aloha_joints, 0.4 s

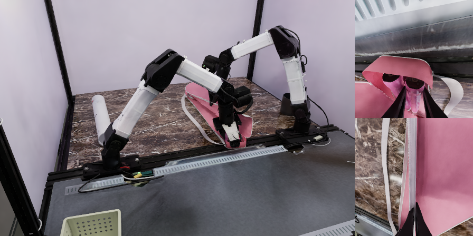R joints 45 112 82 -48 -9 34, 287 -102 65, 4 26 -97, 16 -96 -25, 1. L joints -87 128 96 -45 -10 102, 52 -79 25, 17 -23 -96, 15 97 -20, 32. Camera -764 375 618, 84 -24 -49, -28 -96 0
[-1.525, 2.235, 1.683, -0.781, -0.173, 1.777, 0.33, 0.791, 1.955, 1.439, -0.842, -0.151, 0.588, 0.01]

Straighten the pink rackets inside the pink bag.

[-1.546, 2.098, 1.744, -0.975, -0.170, 1.756, 0.33, 0.790, 1.952, 1.437, -0.845, -0.148, 0.581, 0.00]
